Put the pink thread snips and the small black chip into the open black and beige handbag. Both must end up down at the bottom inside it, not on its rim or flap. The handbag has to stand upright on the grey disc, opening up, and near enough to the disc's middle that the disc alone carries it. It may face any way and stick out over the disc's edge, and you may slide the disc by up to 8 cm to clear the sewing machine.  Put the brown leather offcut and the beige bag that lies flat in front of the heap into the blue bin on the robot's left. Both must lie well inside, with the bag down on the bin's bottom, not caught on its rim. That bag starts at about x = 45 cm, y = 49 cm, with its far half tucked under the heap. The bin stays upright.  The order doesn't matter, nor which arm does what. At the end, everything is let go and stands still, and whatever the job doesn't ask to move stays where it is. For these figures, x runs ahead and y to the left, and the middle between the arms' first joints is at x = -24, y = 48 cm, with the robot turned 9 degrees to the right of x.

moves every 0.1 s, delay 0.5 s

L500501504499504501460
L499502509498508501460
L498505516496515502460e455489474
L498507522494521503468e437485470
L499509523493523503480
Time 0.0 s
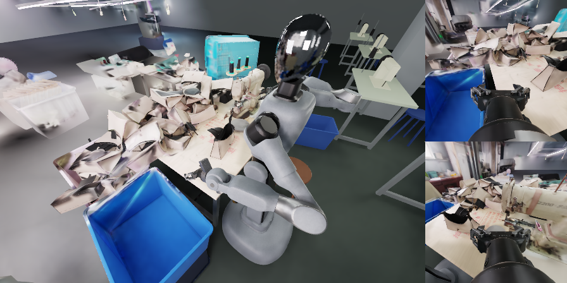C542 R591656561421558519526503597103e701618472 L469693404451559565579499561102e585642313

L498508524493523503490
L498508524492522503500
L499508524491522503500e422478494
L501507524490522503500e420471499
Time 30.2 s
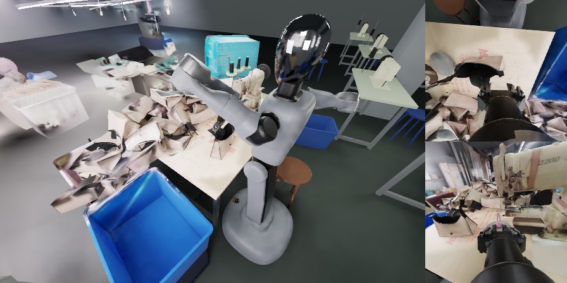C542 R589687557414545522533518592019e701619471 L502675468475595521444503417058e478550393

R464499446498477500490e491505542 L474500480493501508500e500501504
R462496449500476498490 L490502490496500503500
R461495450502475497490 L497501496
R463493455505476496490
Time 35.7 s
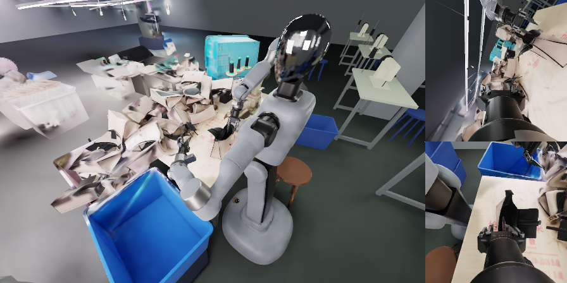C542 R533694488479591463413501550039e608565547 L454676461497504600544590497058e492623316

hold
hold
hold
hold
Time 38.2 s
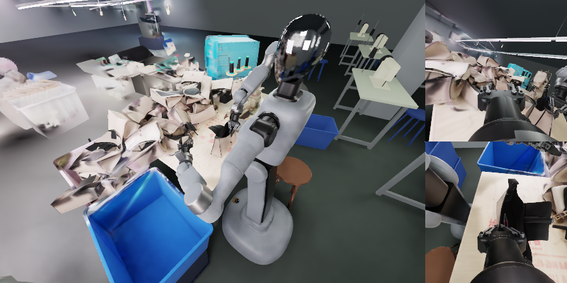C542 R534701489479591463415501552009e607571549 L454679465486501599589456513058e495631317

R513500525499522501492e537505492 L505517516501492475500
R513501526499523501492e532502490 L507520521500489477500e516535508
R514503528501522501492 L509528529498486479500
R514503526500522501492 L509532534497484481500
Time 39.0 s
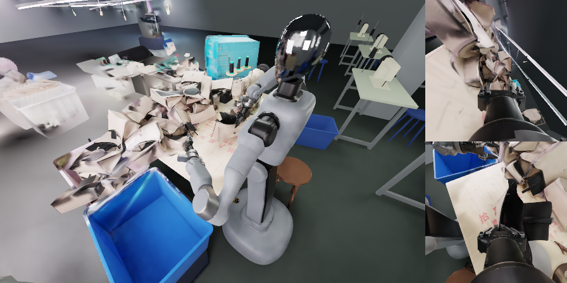C542 R545695511461591484463501593009e643574545 L455689473470511595525405519058e502646321

R517503527500522500492e507487491 L508535535498483490500
R518502528500523501492e499477492 L505529531499485495500
R520499534501522500492 L504525520498490497500
R518497535501522500492 L504516513499494499500e527513527
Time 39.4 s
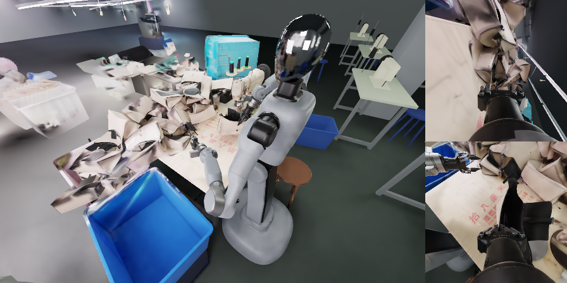C542 R552698522458591497497502600009e655577541 L458705489450527582494404528058e511668337

R512497533502518500492 L499508503499497500500e525509513
R509499527502513500492 L501507499
R503505515501506501492 L496503496
R500511507
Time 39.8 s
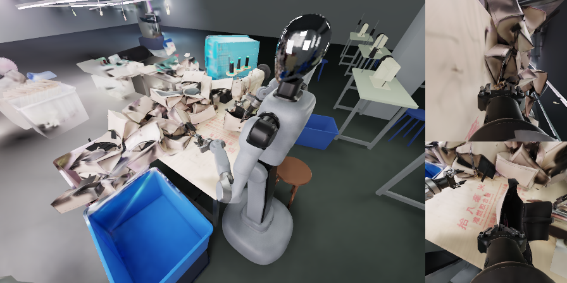C542 R559699533459591510530503595009e660575538 L461718503436536568475407527058e523684359

R500511502
R499507502 Le509502502
R498502504 Le509502502
R499500504
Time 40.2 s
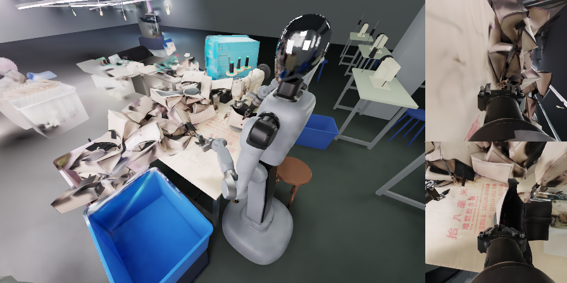C542 R564699544463591520551502586009e661573536 L461720505434537565474407526058e530687366

R499500503
R499500504
R499500503
R500501503
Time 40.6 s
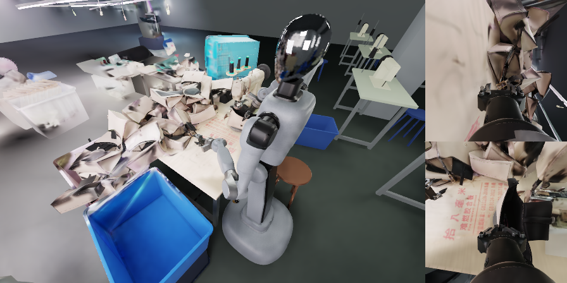C542 R564702544463591520551502586009e662576537 L461720505434537565474407527058e531687366

R500501503
R500500503
R499500503
R500500504
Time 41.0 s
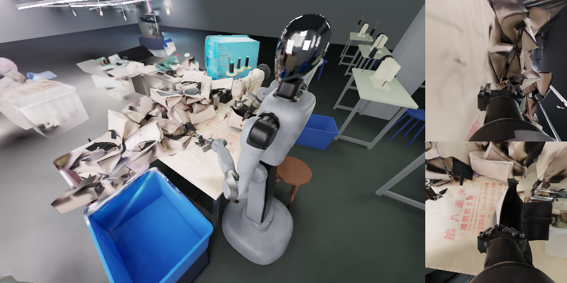C542 R564702544463591520551502586009e662577537 L461721505434537565474407527058e532687366

R500501503501501500528 L497501502500499500500
R500500503501501500528 L494503503500498500500
R499497501500500500522 L486505505500496500500
R499494501500500500506 L480506507500494501500
R500480502 L481504508500496501500
R502468500 L485503508500498500500
R502457500 L485501507e498501512
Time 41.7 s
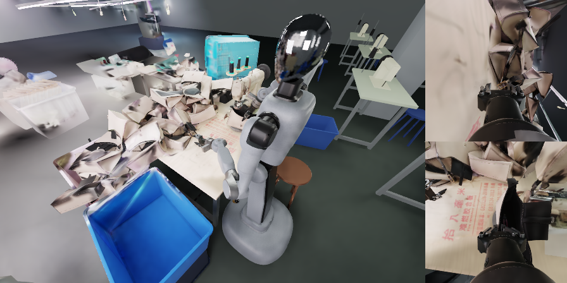C542 R564703545463590521552501586021e662576537 L461722505433538564473407527058e532688367

R502453500 L487500508
R496447506504493501511 L487500507
R491444511506486501511 L487500508
R488454517508482500507e493465470 L491500506
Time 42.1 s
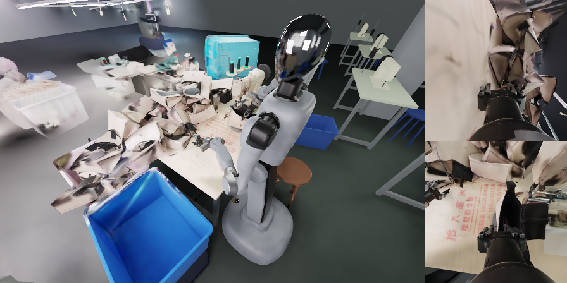C542 R564697545463591520552502585034e661571534 L454724508430538560472407525058e532688373

R483464521509479499500e484471482 L495500503
R483478520509478496500 L497501501500500500486
R482485519509477496500 L497501500500499500486
R481491517508477495500e468484506 L497500499500499500460e492498499
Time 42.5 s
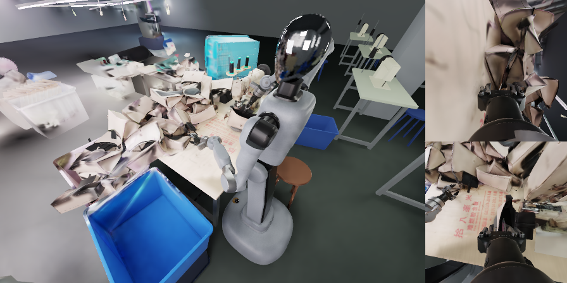C542 R563678545461590519545501589040e661553523 L449724511429537560472407525058e531689377

R481494518508478493500e458480506 L497498499501499501460e491498498
R483499520509478490500 L499498497500500501460
R480501520508478490500 L500498494500500501460
R479504521508479489500 L505498489500500501460
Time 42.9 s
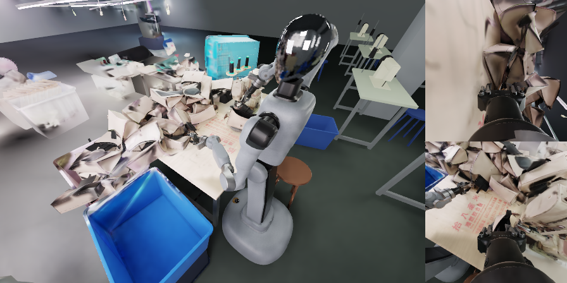C542 R557665551458589516514489598044e656543516 L448725513430538560472407525051e529688379

R478506522508480488500 L509499485
R477509522509480487500 L515499484
R475511524509481486500 L521500484
R475515523509482484500 L527501484
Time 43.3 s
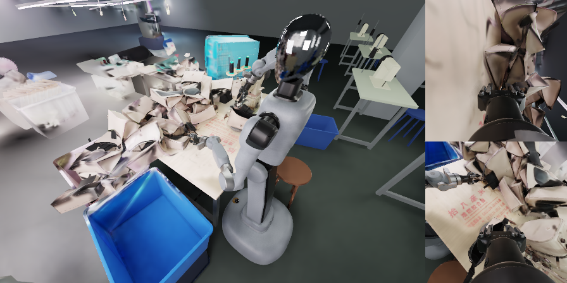C542 R549663557463592512479479595044e642538519 L448725512429538560472407525047e528688378

R474517524510483484500 L530500485e523501481
R473523523511484483500 L534500485501503499490e526500478
R474527523511485482500 L536500485501504498490
R476534521512487481500e437533506 L536500482500507499490
